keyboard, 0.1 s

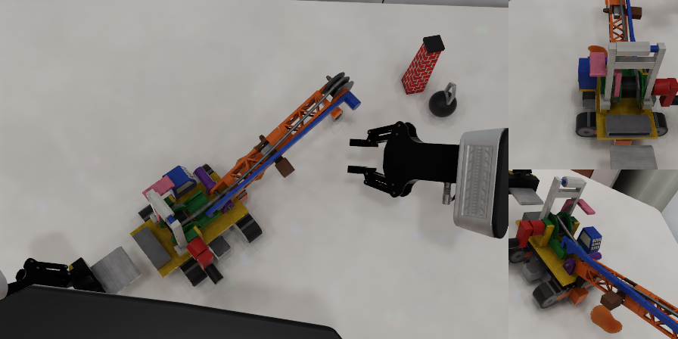R 135 630 275, -73 60 33, 6 -43 90, 27. L -203 647 117, 47 79 38, 63 0 -78, 12. Camera 756, 0 93 38, 100 0 0

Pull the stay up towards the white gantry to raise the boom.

L> f2 x12
